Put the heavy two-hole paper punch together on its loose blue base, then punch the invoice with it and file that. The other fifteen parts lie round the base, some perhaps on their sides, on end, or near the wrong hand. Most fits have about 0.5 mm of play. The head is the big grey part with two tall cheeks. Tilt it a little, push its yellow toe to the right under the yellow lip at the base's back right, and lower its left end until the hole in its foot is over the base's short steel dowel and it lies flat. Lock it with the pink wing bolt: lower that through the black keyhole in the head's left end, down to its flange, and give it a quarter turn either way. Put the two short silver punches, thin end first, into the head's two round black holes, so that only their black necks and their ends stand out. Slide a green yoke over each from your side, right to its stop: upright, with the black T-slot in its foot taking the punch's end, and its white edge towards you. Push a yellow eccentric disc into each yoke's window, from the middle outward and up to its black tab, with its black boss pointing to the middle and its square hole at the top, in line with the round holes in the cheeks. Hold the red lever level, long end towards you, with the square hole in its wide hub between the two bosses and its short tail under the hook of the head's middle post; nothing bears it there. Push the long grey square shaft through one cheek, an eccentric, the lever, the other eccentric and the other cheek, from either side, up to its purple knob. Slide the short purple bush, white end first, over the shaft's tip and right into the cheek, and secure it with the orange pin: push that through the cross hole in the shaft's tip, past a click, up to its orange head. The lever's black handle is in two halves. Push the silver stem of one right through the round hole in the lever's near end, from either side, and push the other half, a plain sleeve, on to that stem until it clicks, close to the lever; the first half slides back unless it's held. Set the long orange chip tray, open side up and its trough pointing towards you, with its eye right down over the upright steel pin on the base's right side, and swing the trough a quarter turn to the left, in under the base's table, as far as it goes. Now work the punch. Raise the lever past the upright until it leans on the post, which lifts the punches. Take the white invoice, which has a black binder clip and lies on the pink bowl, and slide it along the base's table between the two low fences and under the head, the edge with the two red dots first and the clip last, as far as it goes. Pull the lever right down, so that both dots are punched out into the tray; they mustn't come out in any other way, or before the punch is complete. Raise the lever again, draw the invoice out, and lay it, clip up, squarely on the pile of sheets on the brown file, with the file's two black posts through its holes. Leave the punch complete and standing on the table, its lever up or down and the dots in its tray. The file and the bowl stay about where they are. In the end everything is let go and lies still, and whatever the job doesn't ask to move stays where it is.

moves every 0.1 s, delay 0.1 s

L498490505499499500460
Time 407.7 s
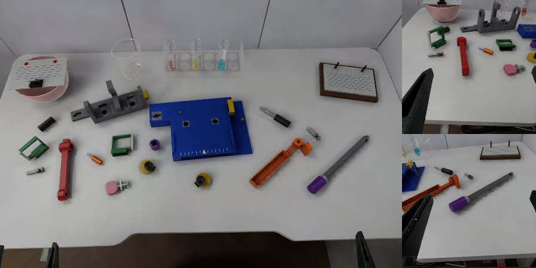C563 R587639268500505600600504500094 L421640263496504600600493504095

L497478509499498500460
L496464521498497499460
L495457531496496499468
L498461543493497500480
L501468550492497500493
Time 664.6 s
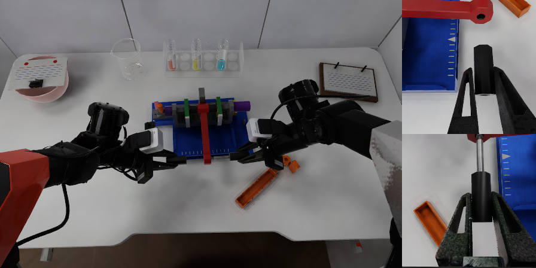C563 R522654312425566495492498600017 L486655309586550508509502400018

R492501501
R491501501
R491501500
R491501500
R491501500
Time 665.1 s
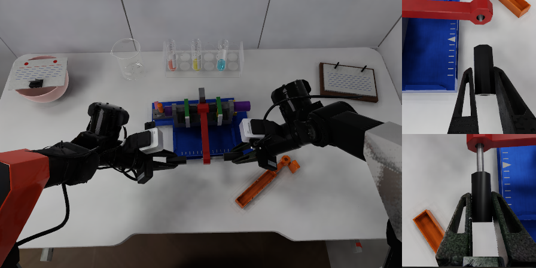C563 R518654311425566495492498600017 L486655309586550508509502400018

R491501500
R491501500
R491501501
R491501501
R491501500
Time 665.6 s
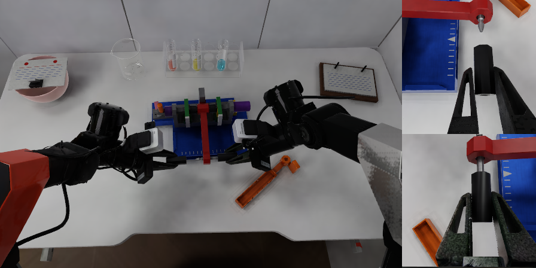C563 R515655311425566495492498600017 L486655309586550508509502400018

R491500500
R491500500
R492501501
R494501501
R496501501
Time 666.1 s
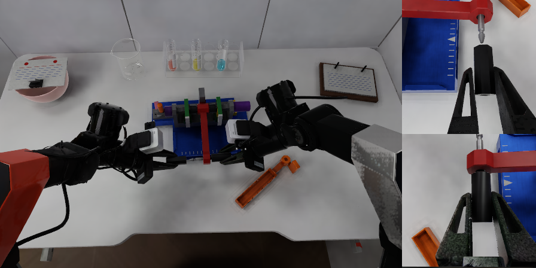C563 R512655311425566495492498600017 L486655309586550508509502400018

R498500501
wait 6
R500500500 L501500500
R501500499 L502501500499500498490
L504501500
L505503500
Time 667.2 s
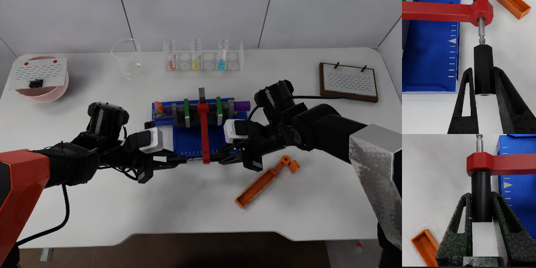C563 R511655311425566495492498600017 L486654310587548509509501400018

L507502500
L509501500
L509501500
L509501500
L509500500
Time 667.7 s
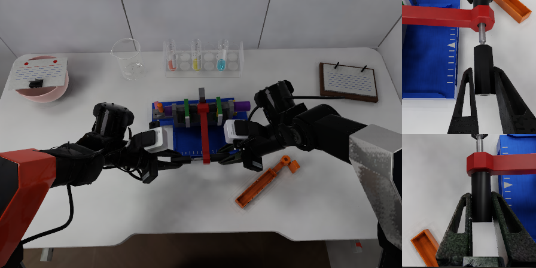C563 R511655311425566495492498600017 L489655310587548508509500400018

L510500500
L510500500
L510500500
L509500500
L509500500
